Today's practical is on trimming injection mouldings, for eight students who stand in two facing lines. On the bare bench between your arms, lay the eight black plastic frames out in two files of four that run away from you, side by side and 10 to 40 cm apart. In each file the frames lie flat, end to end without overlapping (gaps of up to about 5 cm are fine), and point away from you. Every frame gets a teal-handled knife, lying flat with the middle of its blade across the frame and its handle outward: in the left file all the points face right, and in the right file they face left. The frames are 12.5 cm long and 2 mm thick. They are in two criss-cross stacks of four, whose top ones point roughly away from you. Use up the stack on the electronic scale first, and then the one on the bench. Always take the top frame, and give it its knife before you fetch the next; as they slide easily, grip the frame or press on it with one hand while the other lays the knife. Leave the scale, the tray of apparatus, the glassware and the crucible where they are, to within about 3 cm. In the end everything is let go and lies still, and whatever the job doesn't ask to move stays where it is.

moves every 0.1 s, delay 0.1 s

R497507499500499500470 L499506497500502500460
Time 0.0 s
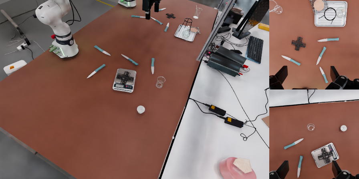C554 R524595428515599491447500415090e405548479 L617592650496600498458496409089e522547712

R495513499500499501470 L497512494500505500460
R490525497501498501474 L495524488500510500460
R486534496501497501484 L493535482500514499469
R481541495501496501493 L491542478500516499478
R477543495501495501500 L489545478501517498487
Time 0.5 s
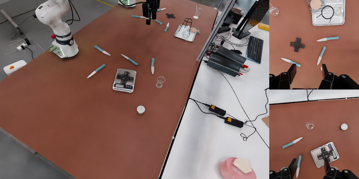C554 R523604427512599492447499415060e404548479 L616599646495600498449496414049e522547711

R474542497502494501500 L488545479501518498500
R473541498502494500500 L489545481501518498500
R473540499502494500500 L489544482501519497500
R473540500502494500500 L490544483501519497500
R473540501502494500500 L490544483501519497500
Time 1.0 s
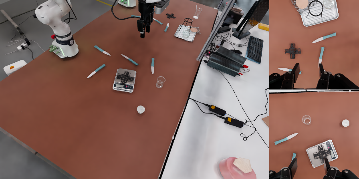C554 R517619425509599493451499413060e402547479 L613614638495600499434496425045e521547710

R474541501502494500500 L490544483501519497500
R475540500502495500500 L491544482501519497500
R475540500502495500500 L491544482501518497500
R476540499502495499500 L491543482501518497500
R476539499502494499500 L491543482501519497500
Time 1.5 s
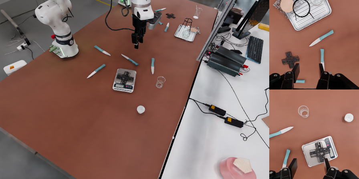C554 R510636424506600495456498410060e400547479 L609630631496600500419497441045e522547708

R476539499502494499500 L491543482500519497500
R477539499502495500500 L491543481500519497500
R478539499502495500500 L491543481500519498500
R480540499502495500500 L491543481500519498500
R482541498502495500500 L492543481500519498500
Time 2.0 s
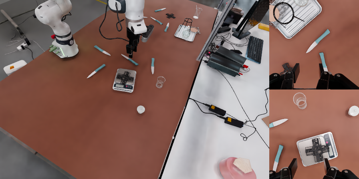C554 R503652423504600497460499408060e400547478 L605645624498600501408498460045e525549705

R483543497502495500500 L492544481500519497500
R484544496502495500500 L492544481500519497500
R485545496502495500500 L491544481500519497500
R486545495502495500500 L491543481500519498500
R487545495502495501500 L491543481500519498500
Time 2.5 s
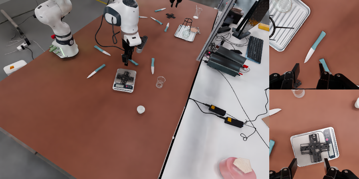C554 R496669422502600499465499406060e403548476 L602662617499600501402500481045e529552700

R488544496502495501500 L492543480500518498500
R490543496501495500500 L492543480500518498500
R493538497501496500500 L492544480500519498500
R495533497501496499500 L492544480500519498500
R498525497501497499500 L492544481499519498500
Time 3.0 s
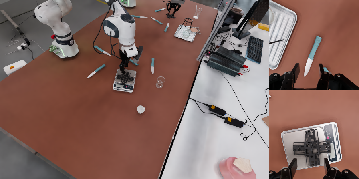C554 R492685421499600500469500405060e409551472 L599677610501600501400501502045e535557695

R500520497 L492544481499519498500
R501514498 L493542482499518499500
R501511498 L494538485499516499500
R501507499 L496529487500513499500
R501505499 L498523489500511499500
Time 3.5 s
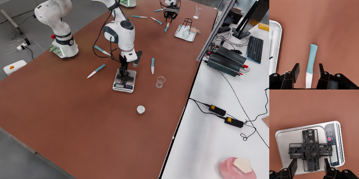C554 R491692421498600500470500405060e413553470 L596693604501600500403501522045e541563689

R501504499 L500518490500510498500
R501503499 L501514490499509498500
R501502499 L501513492499507498500
R501501499 L501511494499506499500
L502510495500506499500
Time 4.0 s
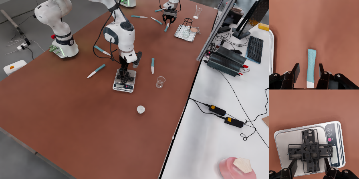C554 R491694420498600500470500405060e413554470 L595701602502600499405502532045e544567687

L502510496500505499500
L502510496500504499500
L502509496
L503508496
L503505496
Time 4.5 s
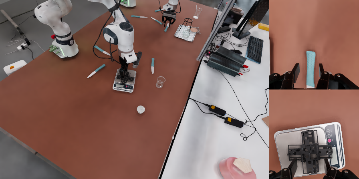C554 R491694420500600501471501404060e413554470 L595704602502600499406502534045e545569686

L503503497
L503501497
L503501497
L503500497
L503500497
L503501498
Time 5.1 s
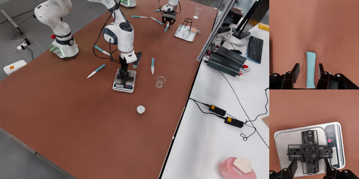C554 R491694420500600501471501404060e413554470 L595704602502600499406502535045e546569686

L502501499
hold
hold
hold
hold
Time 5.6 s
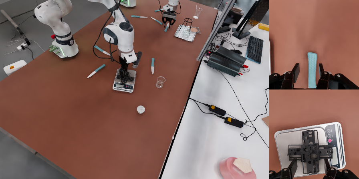C554 R491694420500600501471501404060e414554470 L596705601503600499407503536045e546570685

hold
R508504500500499500500 L498507500
R516508499500497500500 L497515501
R521514498500496500500 L496520501
R524520495500495500500 L496522501
R520519494500496500500 L497516501
R515520493500497501500 L498512500
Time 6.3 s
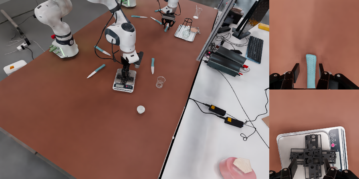C554 R495696421501600501474501403060e416556469 L595710601503600499407503537045e547572684

R511520494 L499509500
R509517494 L499507499
R508516495 L499507499
R507514495 L499506499500497499500
R507512496 L500504499500497500500
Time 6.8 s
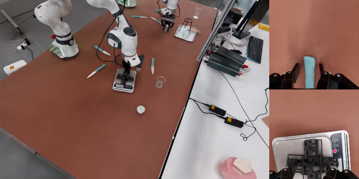C554 R496701421500600501475501403060e419559467 L595713602502600499408503538045e548574683

R507510496 L500502499500497500500
R506509496 L499501499500497500500
R505509496 L499501500500497500500
R504508497 L499501500500497500500
R503508497
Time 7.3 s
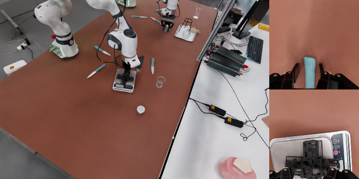C554 R496703421500600500476500403060e421560466 L595714601503600499407503537045e548574682

R502508497
R501508498
R500508498
R500507499
R500506499
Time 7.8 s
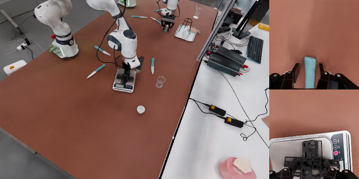C554 R496704420500600500476500403060e421560466 L595714601503600499407503535045e548574682

R500506499
R500506499
R500506499
R500506499
R500506499
R500506499
R500506499
R500506499
R500506499
R500506499
R500506499
R502503498500500500460 L498501500500500500460
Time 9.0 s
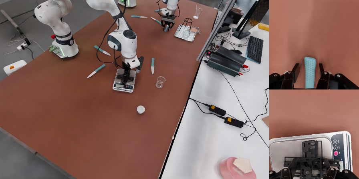C554 R496704420500600501476501403060e421560466 L595714601503600499407503535045e548574682

R504501498500500500460 L499501500500500500460
R506500498500500500460 L499502500500500500460
R504501499500500501460 L499502502500500500467
R504502499500500501460 L498503503500500501476
R504502499500500501460 L498503503500500501476
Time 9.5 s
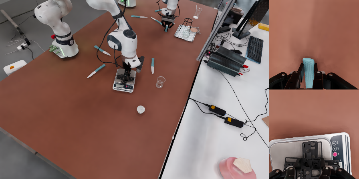C554 R497704420501600500476500403044e421560466 L595713601504600498406504535024e548574682

R504502499500500501460 L498503503500500501476
R504502499 L498503503
R504502499 L498503503
R503502499 L498503503
R502502500 L498503503
R502502500 L498503503
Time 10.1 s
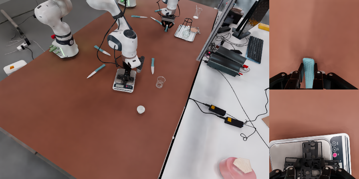C554 R498704420501600500476500403044e421560466 L595713601504600498406504535024e548574682

R502502500 L498503503
R501502500 L498503503
L498503503
L498503503
R499502501 L498503503
R499502501 L498503503
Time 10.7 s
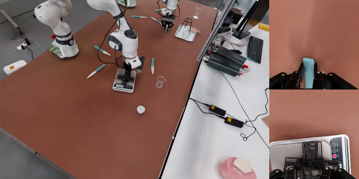C554 R498704419501600500476500403044e422560466 L595713601504600498406504535024e548574682

R499502501 L498503503
R499501501 L498503503
R499498501 L498499503
R499494501 L498495503
R500485505 L497486503
R502476508 L497476504
R506472521500492501490 L496474505500493501490
R510469532500485500490 L496472506500485501490
R512470542500478500490 L496472506501478500490
R511472546499474500490 L496474506501474500490
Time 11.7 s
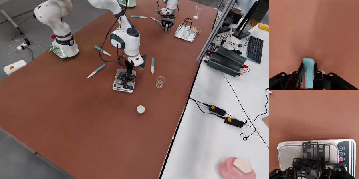C554 R502702425501600502484502401044e422560467 L595712601503600498404503528024e548573682

R509477546498472501490 L497475506501472500490
R507480545498472501490 L497477505502472500490
R506483544498472501490 L497477505502471499490
R506484542498472500490 L497477504502471499490
R506485541498471500490 L497477504501471499490
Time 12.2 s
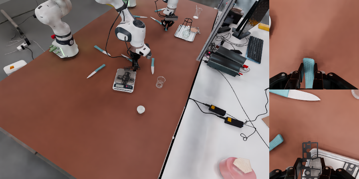C554 R509700443500600503518503402044e422559471 L594711602502600499400502494024e546572682

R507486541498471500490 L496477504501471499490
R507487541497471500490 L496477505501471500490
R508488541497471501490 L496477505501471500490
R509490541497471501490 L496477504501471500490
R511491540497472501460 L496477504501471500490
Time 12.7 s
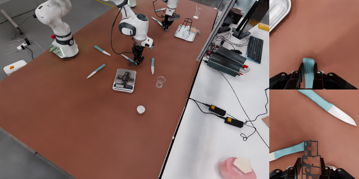C554 R514699460500600503551502414039e424559475 L594711602502600500409502459023e543571681

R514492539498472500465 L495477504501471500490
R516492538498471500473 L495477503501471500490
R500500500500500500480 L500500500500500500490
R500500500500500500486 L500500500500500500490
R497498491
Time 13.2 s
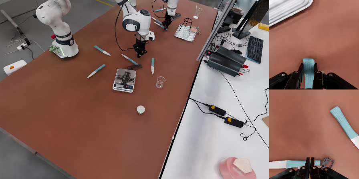C554 R518701474499600503572503430002e426561477 L593711604502600502423503437023e542571679

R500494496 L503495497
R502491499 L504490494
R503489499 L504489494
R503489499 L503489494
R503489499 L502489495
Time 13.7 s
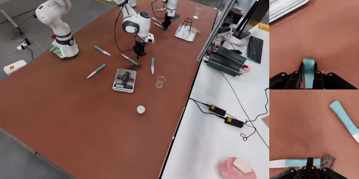C554 R517702473498600504571504429000e427561476 L593713604502600502422502437023e542571679

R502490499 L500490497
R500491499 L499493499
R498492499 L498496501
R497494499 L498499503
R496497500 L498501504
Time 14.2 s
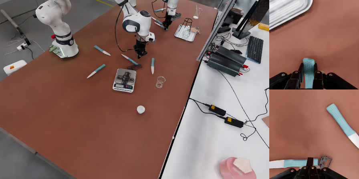C554 R519700472500600503571502429000e426561477 L594710602503600500422502437023e542571679

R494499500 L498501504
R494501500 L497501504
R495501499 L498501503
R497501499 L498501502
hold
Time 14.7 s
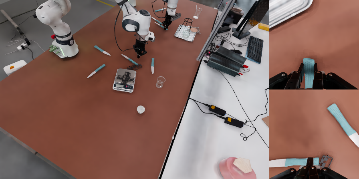C554 R518700473500600503571502429000e425560477 L594710603502600501422502437023e542570679

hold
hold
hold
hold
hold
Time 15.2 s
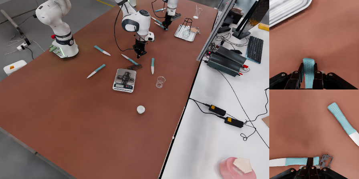C554 R518700472500600503571502429000e425560477 L594711603502600501422502437023e542570679

hold
R499501496500503500540
R497502491500506500540
R493504483499512500540
R490506478499517500540
R488507476499520500538
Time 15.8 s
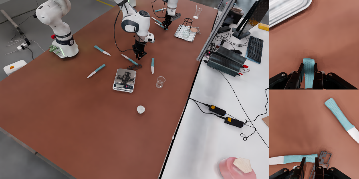C554 R517700469499600502568502426026e425560477 L594710603502600501422502437023e541570679

R489506478500519500529
R490505483500518499520
R494503490500513499511
R495503493500512499500
R496503494501511499500
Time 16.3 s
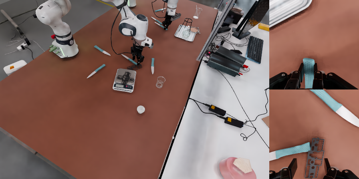C554 R513702461499600501554501416060e425560476 L594710603502600501422502437023e541570679

R496503494501510499500
R496503493501510499500
R496503493500510499500
R496503493500510499500
R497502494500509499500
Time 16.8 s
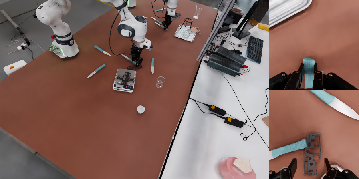C554 R511703457499600500546501411060e424560475 L594711603502600501422502437023e541570679

R498502497501507499500
R499501500501506499500
R500501502501505499500
R500501502501504499500
R500501502501504499500
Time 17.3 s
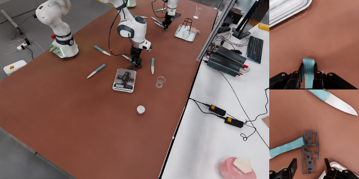C554 R511703456499600500542501409060e424560475 L594710603502600501422502437023e541570679

hold
hold
hold
hold
hold
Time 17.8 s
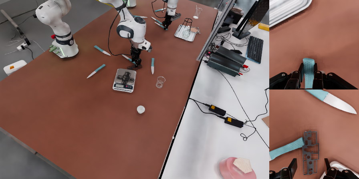C554 R510704456500600501539501408060e424560475 L594710603502600501422502437023e541570679

hold
hold
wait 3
R500507501
R500515503
R501522503
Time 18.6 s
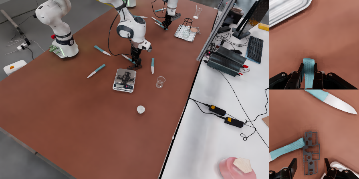C554 R510704457500600501539501408060e424560474 L594710603502600501422502437023e541570679

R502528502
R503530501
R504530500
R505525499
R507520499
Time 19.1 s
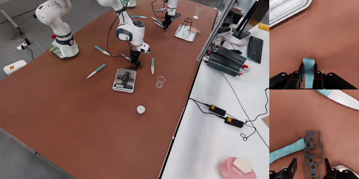C554 R509710458500600502539502408060e427562474 L594710603502600501422502437023e541570679

R509514499
R512511499
R516509500
R519508502
R522509504
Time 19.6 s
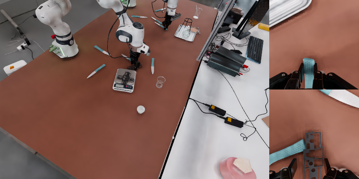C554 R510712458501600502539502408060e428563473 L594710603502600501422502437023e541570679

R522509505
R519510504
R517510503
R515510502
R515509501
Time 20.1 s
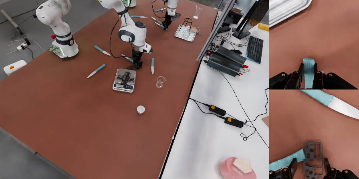C554 R515712460502600502539501408060e430565474 L594710603502600501422502437023e541570679

R515509502
R515509502
R513509502
R511510501499500503500
R509510500499500503500
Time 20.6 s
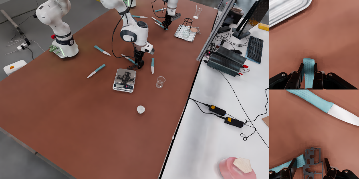C554 R518712461502600502539501408060e432566474 L594710603502600501422502437023e542570679

R507509499498500503500
R506509499498499503500
R505509499498499503500
R505509498498499503500
R505509497
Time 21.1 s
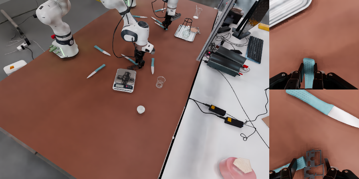C554 R519712462502600502538501408060e432567474 L594710603502600501422502437023e542570679

R504509497
R502509497
R501509497
R500509497
R500509497
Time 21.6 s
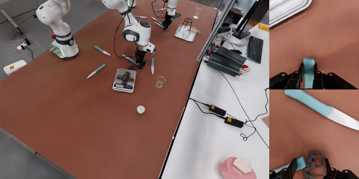C554 R520712462500600501539501408060e433568474 L594710603502600501422502437023e542570679

R500509497
R500509497
R499509497
R499509497
R499509497
R499509497
R500503497
R501497497
R497495495500501500500
R492493493500503500500
R485493490500505500500
R478493488500507500500
R472494487500507500500
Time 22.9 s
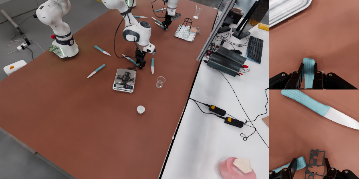C554 R520712460500600501536501407060e433568474 L594710603502600501422502437023e542570679

R468494489501507500500
R472494493501505499500
R475497496501504499500
R478499498501502498500
R481503500
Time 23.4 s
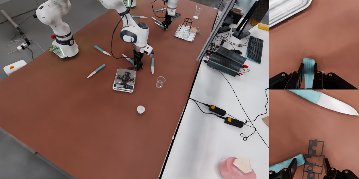C554 R515712457499600500530500405060e431566474 L594710603502600501422502437023e542570679

R482506501
R482506501
R482509501
R482511501
R482513501
